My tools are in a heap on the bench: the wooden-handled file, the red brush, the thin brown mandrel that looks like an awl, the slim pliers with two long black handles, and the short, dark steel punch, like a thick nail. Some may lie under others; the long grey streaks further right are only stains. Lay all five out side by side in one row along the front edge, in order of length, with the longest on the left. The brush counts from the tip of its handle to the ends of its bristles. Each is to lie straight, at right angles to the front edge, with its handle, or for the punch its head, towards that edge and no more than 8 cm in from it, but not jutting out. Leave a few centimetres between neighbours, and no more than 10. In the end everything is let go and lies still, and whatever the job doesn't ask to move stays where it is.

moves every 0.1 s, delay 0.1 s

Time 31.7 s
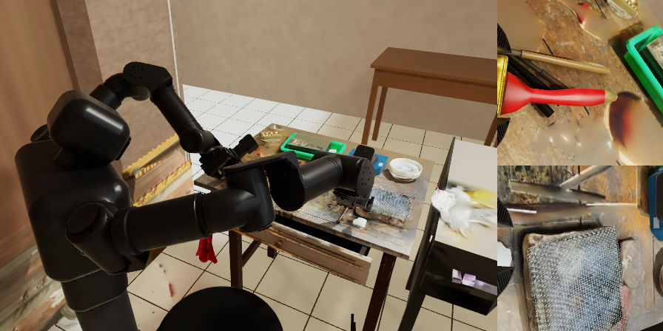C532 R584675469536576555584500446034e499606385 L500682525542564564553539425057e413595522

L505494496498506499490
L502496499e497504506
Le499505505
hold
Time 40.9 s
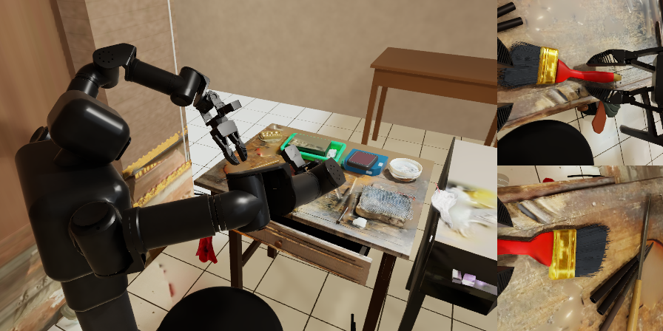C532 R522689498453572551573500568034e498622403 L492667521547576456432500427031e384590538

R500504500
R500503501
R500502501500499500466
R500502501500500500466
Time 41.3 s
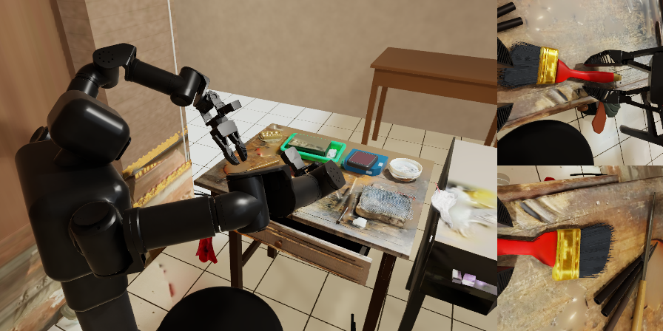C532 R522691498453572551573500569030e498623403 L492667521547576456432500427031e384590538

R500502500500500500475
R500502500500500500483
R500502499499500500483
R500502499499500500483
R500494499
R500486499499501500490
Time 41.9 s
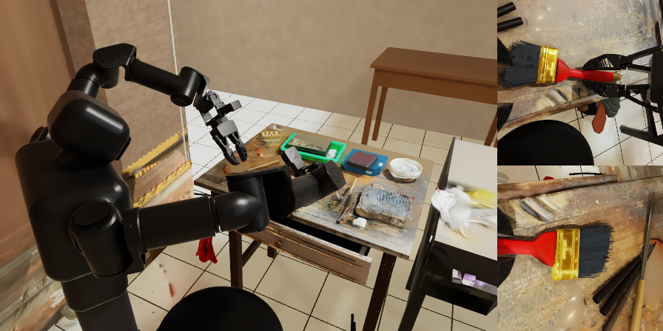C532 R522691498453572551573500569018e498622403 L492667521547576456432500427031e384590538

R511477508500509500490
R522472517501517500490
R516480513501513499490
R507488507501508499490
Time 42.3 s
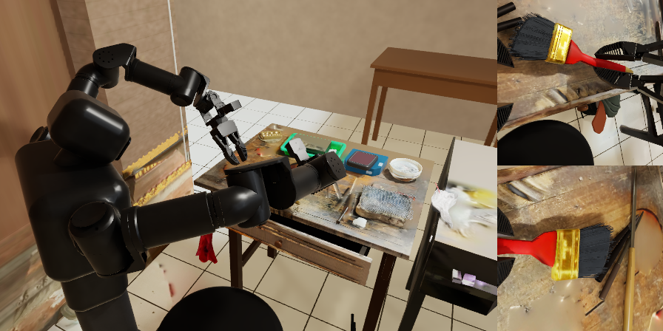C532 R527683501460572557582500557018e498618402 L492667521547576456432500427031e384590538

R502496503500504500490
R500496501
R500497501
R500497501
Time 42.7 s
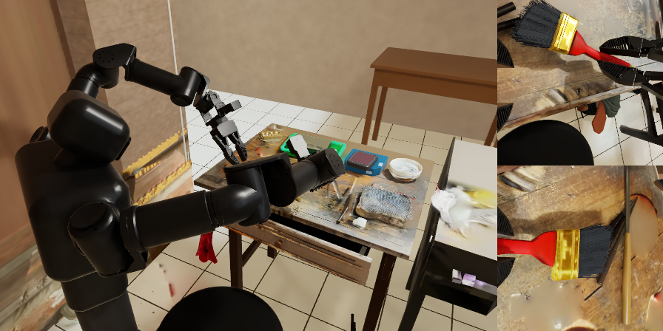C532 R529682502464572559585500552018e498615401 L492667521547576456432500427031e384590538

R500498501
R500498501
R500498501
R500498501
R500498501
R500498501
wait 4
R504500503500508500490
R507501506500516500490
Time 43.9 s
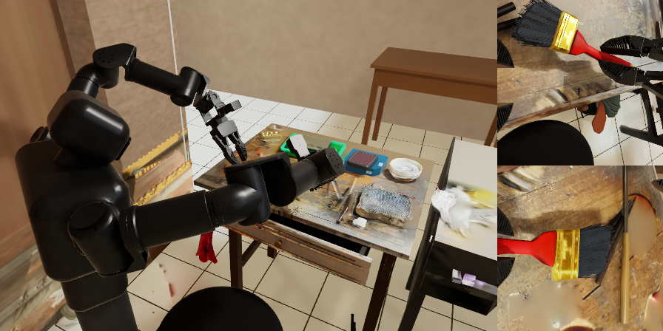C532 R529682503466572560587500550018e498615400 L492667521547576456432500427031e384590538

R507500504500518500490
R506500505500518500490
R506500505500518501490
R506501505500519501490
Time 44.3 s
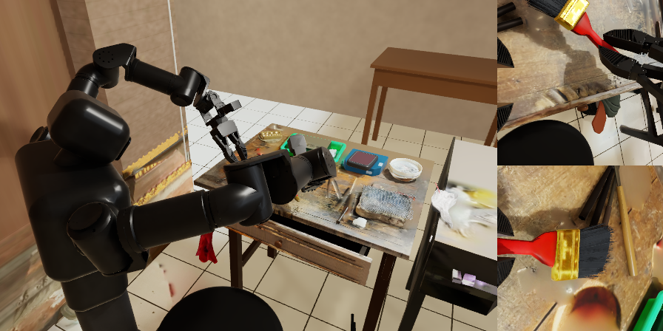C532 R533682506483572567597499525018e499611396 L492667521547576456432500427031e384590538

R507501505500519500490
R506500505500518500490
R507500506500518500490
R507501505500518500490
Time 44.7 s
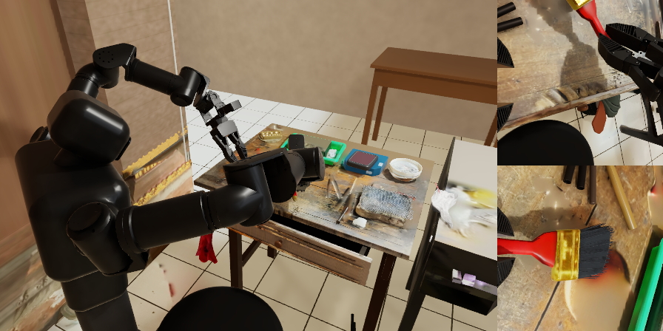C532 R537683508503572569600499496018e499609395 L492667521547576456432500427031e384590538

R505504505500518500490
R503507505500517501490
R502510504500517501490
R502511503500518501490
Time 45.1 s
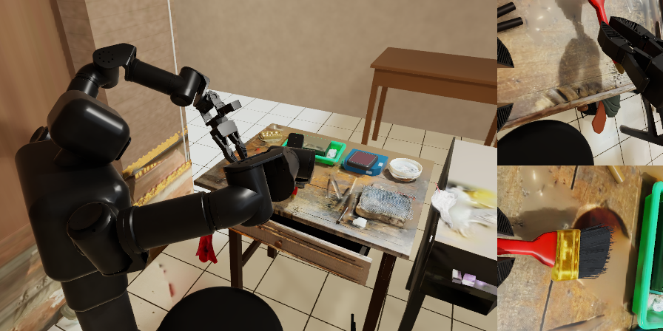C532 R541684510523572566595499468018e499611396 L492667521547576456432500427031e384590538

R498514502500517501490
R497516501500516501490
R496512501500509501490
R496511501
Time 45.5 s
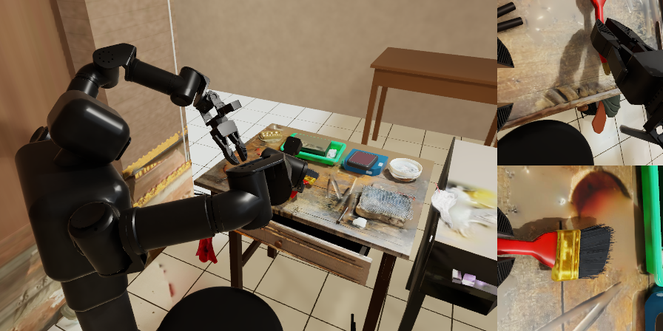C532 R541688510538572558584500446018e499614397 L492667521547576456432500427031e384590538

R499510501
R499509500499500500515
R500505499499500500515
R501502499500500500513
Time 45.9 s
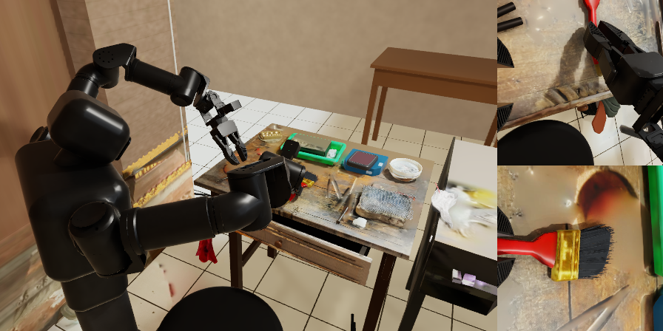C532 R540691510538572558584500446022e499616398 L492667521547576456432500427031e384590538

R501502499500500500506
R501502499
R501502499
R501502499
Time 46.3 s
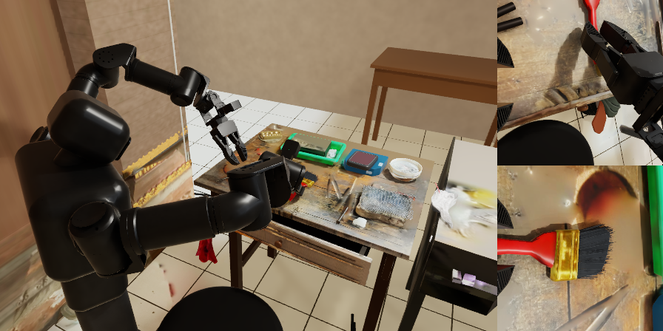C532 R541691510538572558584500446032e499616398 L492667521547576456432500427031e384590538

R501502499
R501493499
R501483499
R505475496
R507475492
R509481488
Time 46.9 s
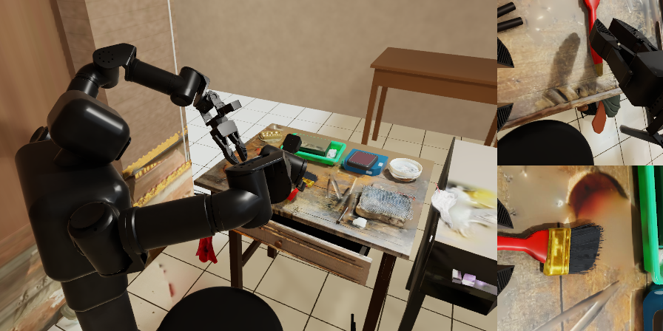C532 R542684509538572558584500446032e499613397 L492667521547576456432500427031e384590538

R510485487
R511488486
R511488486
R509489487
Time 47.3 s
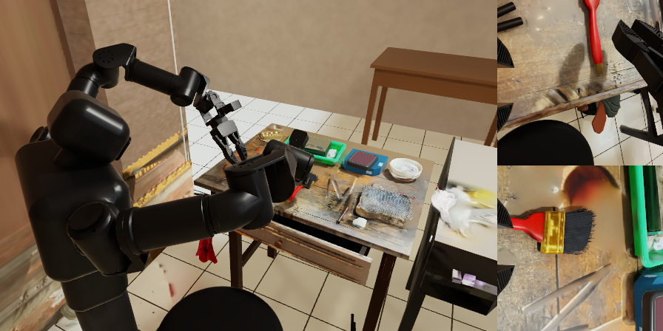C532 R546678504538572558584500446032e499609392 L492667521547576456432500427031e384590538

R509490488
R505495493
R502498497
hold
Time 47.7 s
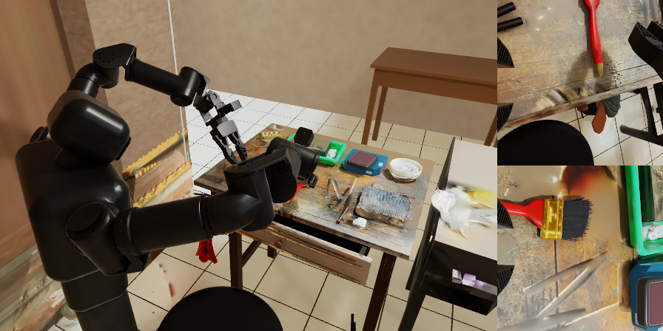C532 R548675500538572558584500445032e499608389 L492667521547576456432500427031e384589538

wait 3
L502500500500499499500e500500500
L509498502499496498500e502500499
L517496504498491497500e505499498
L524496508498486496500e507499497
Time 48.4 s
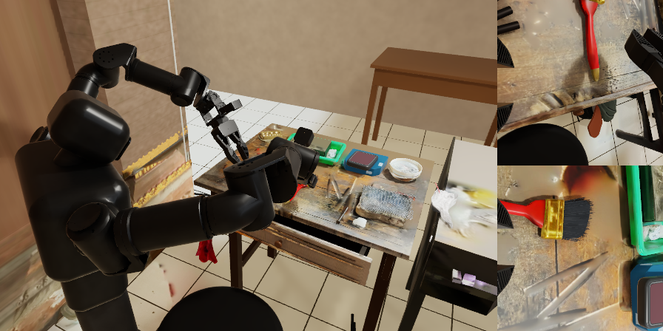C532 R548675500538572558584500446032e499608389 L495667522551575457435501424031e384589538

L528497512498482496500e509500496
L530497516497479496500e511500496
L530497520497477496500e512500495
L527500524497474498500e513500494
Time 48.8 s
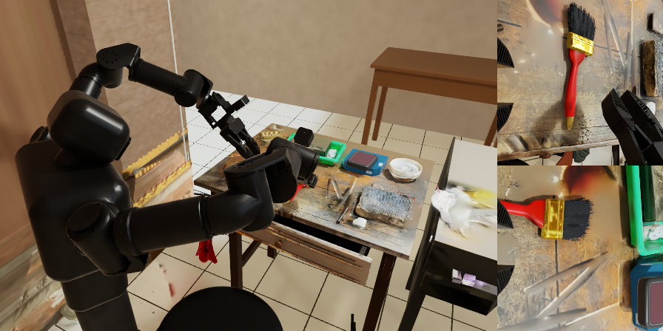C532 R548675500538572558584500446032e499608389 L507664527566570471459501409031e388589536

L521504527497472500500e514500494
L515507528498472502500e514500493
L508510527498473504500e514501493
L501513524498474506500e514501493
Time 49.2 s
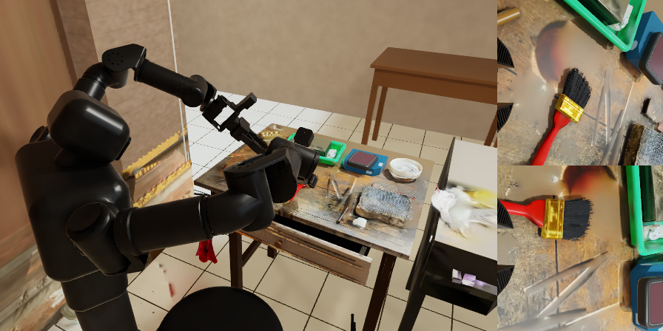C532 R548675500538572558584500446032e499608389 L515666539572569498500497400031e393588534

L495515521498475507500e513501493
L491516516498477508500e512501493
L487516512499480509500e511502494
L485514508499483509500e509502495
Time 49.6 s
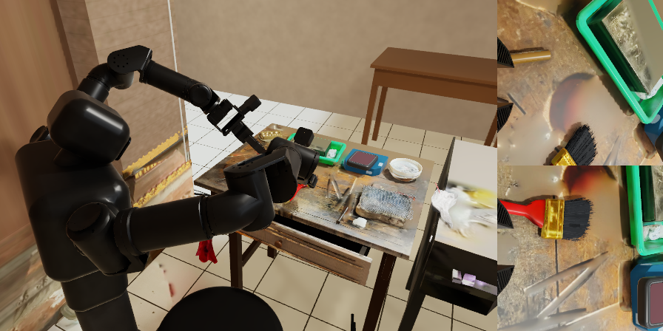C532 R548675500538572558584500446032e499608389 L512672547560577520536497407031e398589531

L487511504499487508500e508501496
L490508502499491506500e506501497
L494505501499495503500e503501498
L498502501e501500500
